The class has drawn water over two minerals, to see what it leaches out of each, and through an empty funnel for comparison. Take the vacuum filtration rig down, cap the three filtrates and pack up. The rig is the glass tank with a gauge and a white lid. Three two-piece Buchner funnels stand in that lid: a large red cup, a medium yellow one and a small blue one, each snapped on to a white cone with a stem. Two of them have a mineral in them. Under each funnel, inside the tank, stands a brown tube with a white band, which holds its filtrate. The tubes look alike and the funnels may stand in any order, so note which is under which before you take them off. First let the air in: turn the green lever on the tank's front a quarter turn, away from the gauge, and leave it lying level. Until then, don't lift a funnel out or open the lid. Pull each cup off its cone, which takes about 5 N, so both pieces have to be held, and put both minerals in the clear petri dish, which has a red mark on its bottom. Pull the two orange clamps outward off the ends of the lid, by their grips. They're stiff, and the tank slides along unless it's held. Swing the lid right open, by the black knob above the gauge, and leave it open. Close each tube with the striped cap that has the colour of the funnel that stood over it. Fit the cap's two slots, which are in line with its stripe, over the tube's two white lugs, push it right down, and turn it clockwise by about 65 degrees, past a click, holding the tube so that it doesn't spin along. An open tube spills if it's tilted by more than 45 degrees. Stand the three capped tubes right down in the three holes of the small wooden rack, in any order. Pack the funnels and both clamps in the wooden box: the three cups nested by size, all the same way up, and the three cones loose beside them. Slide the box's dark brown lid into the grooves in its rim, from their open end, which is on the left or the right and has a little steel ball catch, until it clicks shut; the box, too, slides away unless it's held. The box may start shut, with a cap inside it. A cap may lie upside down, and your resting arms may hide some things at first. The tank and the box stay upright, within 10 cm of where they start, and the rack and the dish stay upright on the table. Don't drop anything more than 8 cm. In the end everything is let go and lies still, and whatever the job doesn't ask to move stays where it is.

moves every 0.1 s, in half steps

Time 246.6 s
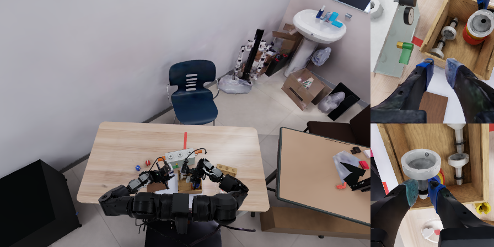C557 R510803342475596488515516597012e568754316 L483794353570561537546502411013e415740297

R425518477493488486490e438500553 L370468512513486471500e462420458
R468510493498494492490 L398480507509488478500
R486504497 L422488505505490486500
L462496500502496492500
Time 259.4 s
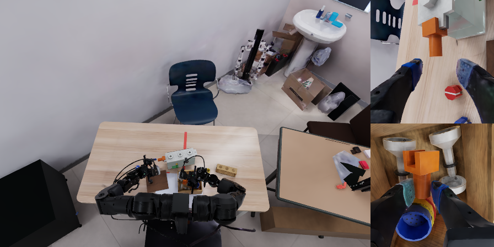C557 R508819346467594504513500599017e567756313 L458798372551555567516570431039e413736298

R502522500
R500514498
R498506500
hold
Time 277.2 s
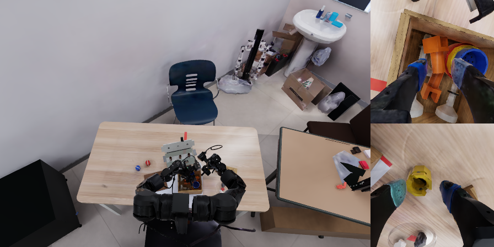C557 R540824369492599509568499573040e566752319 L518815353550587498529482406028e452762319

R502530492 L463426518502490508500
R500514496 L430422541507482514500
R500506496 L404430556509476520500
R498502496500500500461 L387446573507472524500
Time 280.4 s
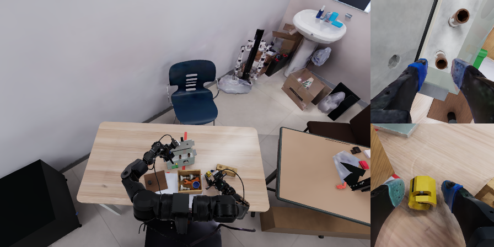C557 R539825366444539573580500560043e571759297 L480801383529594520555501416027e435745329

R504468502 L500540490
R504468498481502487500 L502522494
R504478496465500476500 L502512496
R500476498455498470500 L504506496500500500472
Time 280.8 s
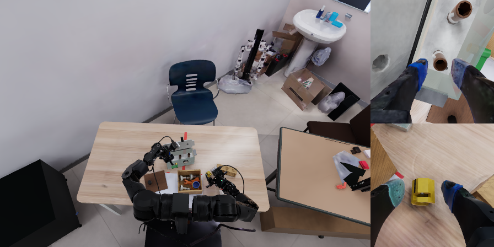C557 R540822364451560563580502560043e578754295 L479805383529594519554500416022e436746328

R498482500448498464500 L504506496500500502472
R496480502448498464500 L504504496500500500484
R496480502446498464500 L502506496500502500484
R500486500444498462500 L502504496498502500484
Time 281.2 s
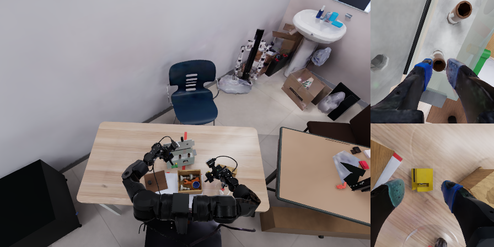C557 R541820363472590532580504560043e579751302 L479805383529594519554500416016e436746328

R496486500444496462500 L504504496
R498490502459498470500 L502504496
R500494504471500479500 L504504496
R502500500483502489500 L502504496
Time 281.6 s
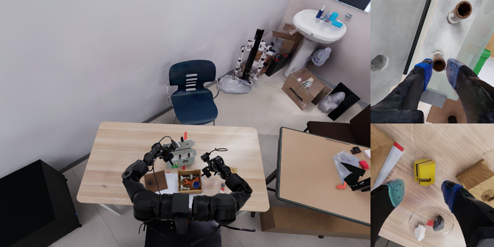C557 R541818363489599507580505560043e572752314 L479805383529594519554500416016e436746328

R502500500494502496500 L504504496
R502500500 L502504496
L504504496
L504504496
L504504496
L502504496
L502504496
L502504496
L502504496
L504504496
L502504496
L502504496
R500510498 L502496498
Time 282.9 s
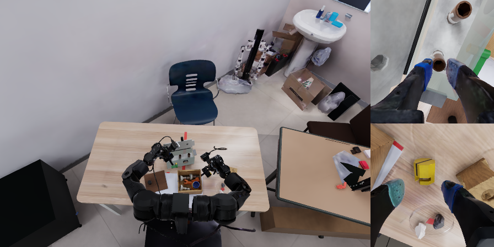C557 R541819363490599505580505560043e571752315 L479805383529594519554500416016e436746328

R500520498 L500490500
R498536498 L500474500
R500550494 L498462502
R500544492 L498454502
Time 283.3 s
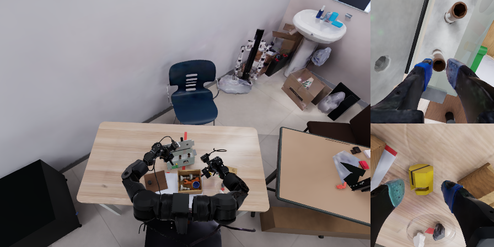C557 R541824363490599505581505559043e569753315 L480803381529594517554499416016e435745328

R500532494 L496450506
R498514498 L496448506
R498506498 L496448508
R498502498500498500460 L494448508
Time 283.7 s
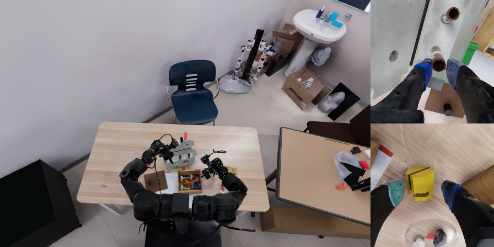C557 R542828363491599505581505558037e568754316 L480795381529595516553498415016e434743329

R498502498500498500460 L494448508
R496500498500498500470 L494438508504496500490
R498498498500500500472 L496430508504496500490
R498486500500500502472 L496420510506496500490
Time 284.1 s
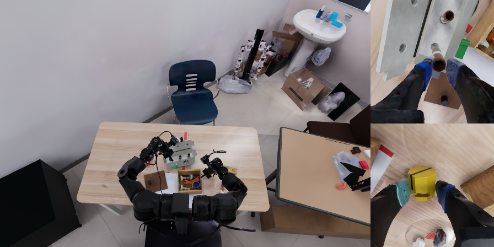C557 R541827363491599504581505559029e568754315 L480785381528595516555498416016e432740330

R500472502502500502472 L496414510506496500490
R500472506521502513490 L496424510506496500490e485454513
R498478510537502524490 L496434508e487454513
R500490502548502534490 L498458496506500500490
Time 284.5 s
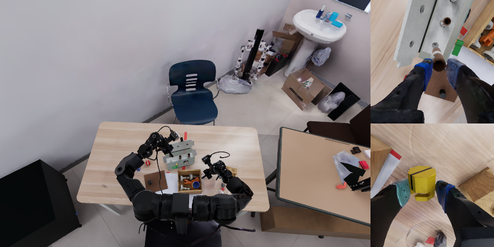C557 R540823364482597517580505560029e573753310 L480774382529594518557498418016e431734332

R496494502556500538490 L507472486506500494490
R500496498558502537490 L526490459507502488490
R498498496556502538490 L541498440511502483490
R500500498554502540490 L555510427511506483490
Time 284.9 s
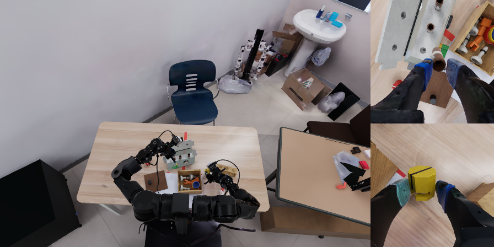C557 R539821365455568557579501561029e579753297 L487773373536590523557498418016e427735328

R504502500554502538490 L559516429509506484490e483516473
R502510500543502530490 L563522431509506484490e493520478
R502518498531502523490 L561524431507506486490
R504524500515502511490 L565524429507506484490
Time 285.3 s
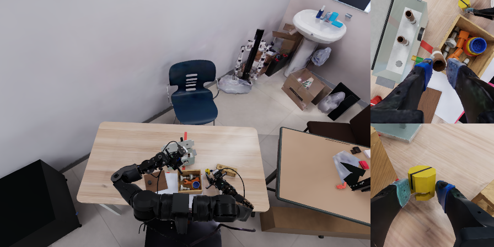C557 R539823365445540573580500560029e573758296 L498777361547584529555498417016e426740324

R504526502 L569522431507506482490
R502512506 L555518439505506486490
R500504504 L540512454504506490490
L519502477502504494490
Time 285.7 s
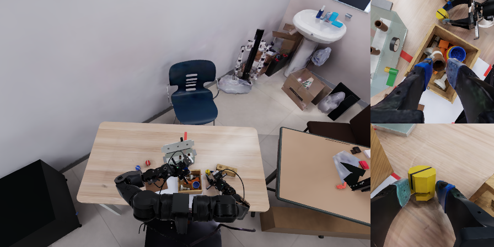C557 R539826366445539574580500560029e570760297 L508780352554578531553497415016e428745321

L508498490
L502494500
L502494502
L502494502
L500494502
L500496502
hold
R500500500500500500515
R500500500500500500515
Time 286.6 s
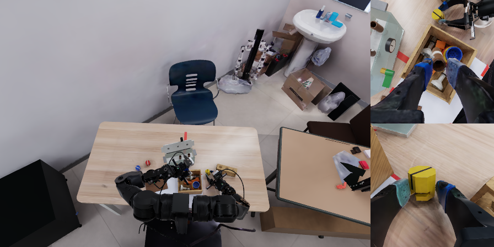C557 R539826366445539574580500560035e570760298 L508781351555578530552496415016e428746321

R500500500500500500513
hold
hold
hold
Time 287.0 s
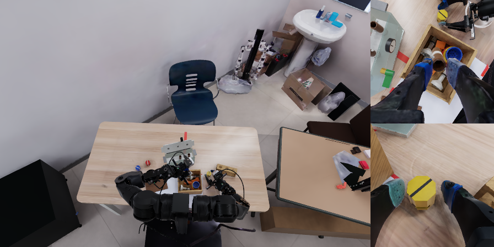C557 R539826366445539574580500560042e570760297 L509780351555578530552496415016e428746321

hold
R500500500
R502498500
R504484500
R506470502500502498500
R510442490504500496500
R507420480508498496500
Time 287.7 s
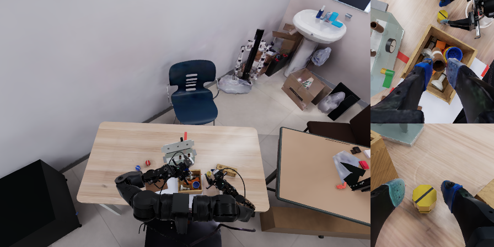C557 R539818364444539574579498561042e576755293 L509780351555578530552496415016e428745321

R490402462514492495500
R470396451518488493500
R439410443518484493494
R417424440520484491494
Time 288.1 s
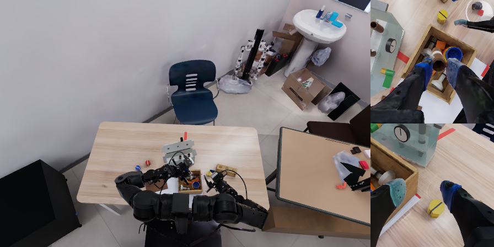C557 R533800356441533574574485565039e586745286 L508780351555578530552496415016e428745321

R405432440520484493500
R405436440518486493500
R432448453514490493500e499498478
R452458464508492498500e499498480
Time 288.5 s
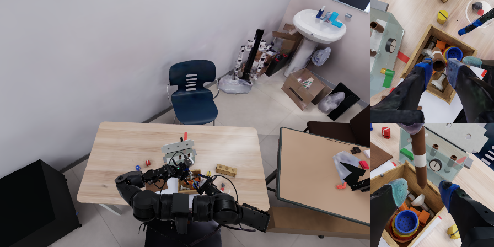C557 R517789345436528571566474570037e586744283 L508780351555578530552496415016e428745321

R483478485
R496488498
R504498504
R504500504
R504500504
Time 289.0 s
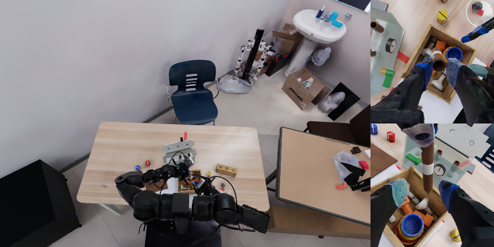C557 R515787344435527571566473571037e586744282 L508780351555578530552496415016e428745321

R504500502
hold
hold
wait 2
R494502508502502500500
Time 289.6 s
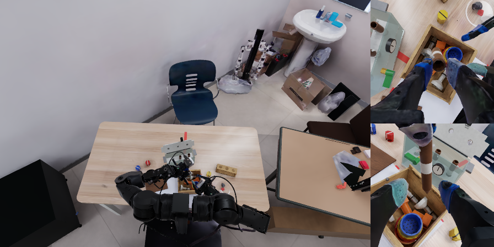C557 R515787344436527571566473570037e586744281 L508780351555578530552496415016e428745321

R489504519504502502500
R479508531506504504500
R474512539504504502500
R474510535
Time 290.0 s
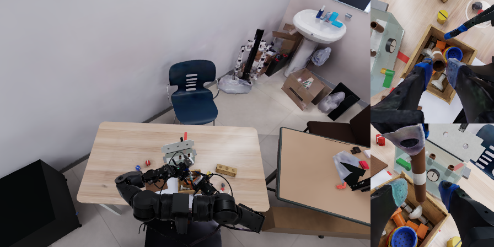C557 R512788351438524575569471566037e582750283 L508780351555578530552496415016e428745321

R475508527
R485508513
R492504504
R496504498500498500463
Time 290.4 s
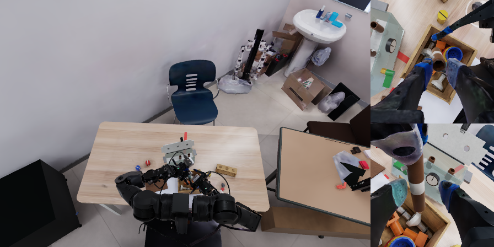C557 R510789354438524575569471566031e580752284 L509780351555578530552496415016e428745321

R496502498500498500463
R496502498500498500477
R500500500500498500485
R500502500500500500485
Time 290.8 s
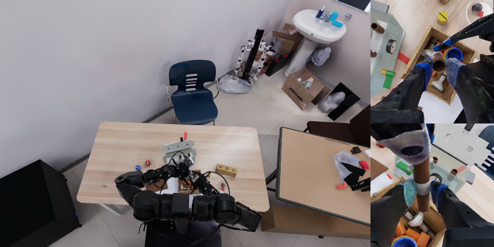C557 R509789353437524574568471567016e580753284 L509780351555578531552496415016e428745321

R500502500500500500485
R500502500
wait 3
L500500498500500500524
L500500498500500500524
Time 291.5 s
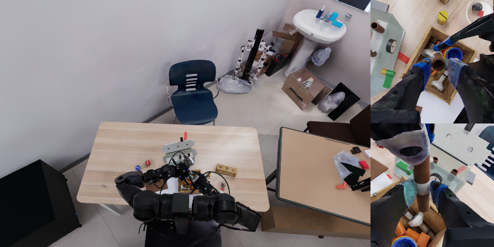C557 R509789353437524574568471567016e580753284 L509780351555578531552496415027e428745321

L500500498500500500520
hold
hold
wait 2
L496490500
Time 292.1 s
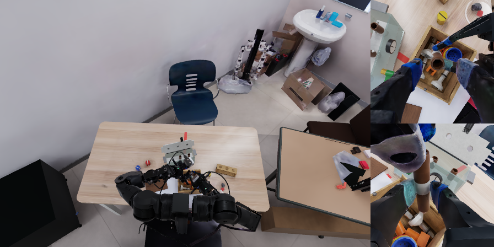C557 R509790353437524574568471567016e580753284 L509780351555578530552496415039e427745321

L492478498
L472464497500496500500
L454452504502492500500
L419468514502482502500
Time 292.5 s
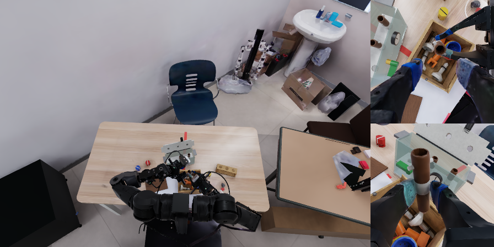C557 R509790353437524574568471567016e580753284 L502774350554578531555495417039e422740317

L391486521502474502500
L375510526500466502500
L373528524496462504500
L377548526496458504508
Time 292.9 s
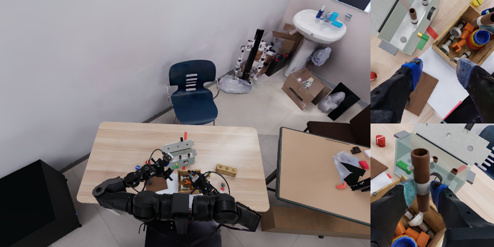C557 R509790353437524574568471567016e580753284 L479775355545578543572496431041e411729304

L379560529496456504508
L387576525494452504505
L395584527494450504500
L403594522492448502500
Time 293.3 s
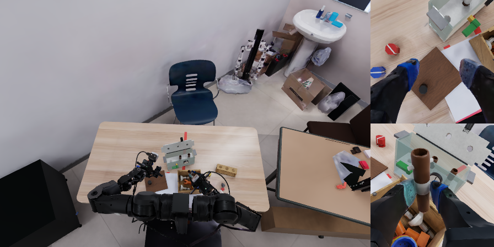C557 R509790353437524574568471567016e580753284 L458788362527579554591498458047e410725298

L407596524492448502500
L411596524494446502500e516562497
L411594524494444502500e522572495
L405588522496440500500
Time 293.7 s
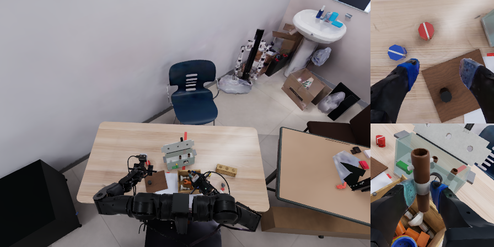C557 R509790353437524574568471567016e580753284 L440806367505582557600498495047e412735298

L397582521496438500500
L415558516496452502500
L436540511498464502500e526544497
L470518507500482500500e518532493
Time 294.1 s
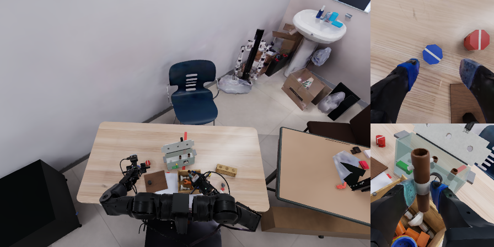C557 R509790353437524574568471567016e580753284 L426815370488583555597500522047e416743299

L490512498498492498500
L500508494
L502506496
L504506498
L504506498
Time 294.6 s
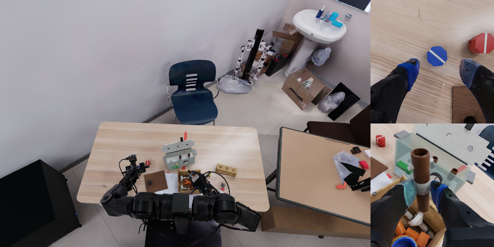C557 R509790353437524574568471567016e580753284 L424816371486583554597499526047e417745298

L502504498
hold
hold
L498502498500512500500
L498500498500524502500
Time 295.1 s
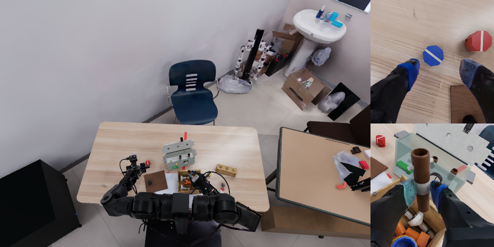C557 R509790353437524574568471567016e580753284 L426816371489583555597498523047e417745298

L490498498500544504500
L486498499500560504500
L480496499500564504500
L478490507504562504500
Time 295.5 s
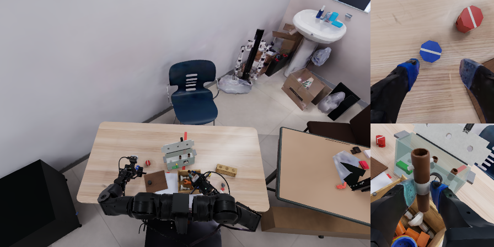C557 R509790353437524574568471567016e580753284 L425817369514584553597498478047e415741298

L482492509504548502500e503500512
L484492509502532502500
L494494510504514500500
L499492512504504500500
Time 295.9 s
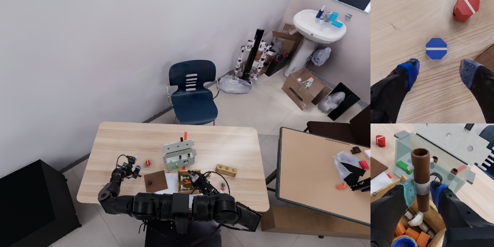C557 R509790353437524574568471567016e580753284 L423818368523584549591500459047e415741300

L502494510
L502494510
L502494508
L502494506
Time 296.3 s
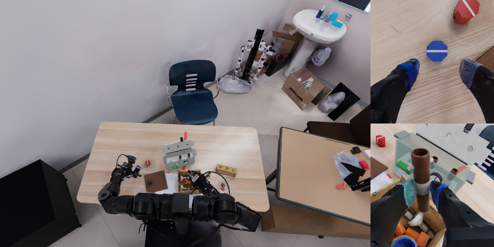C557 R509790353437524574568471567016e580753284 L423817369523584550591500459047e415741300

L502496506
L500496504
hold
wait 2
R500498498498492500490 L502508504
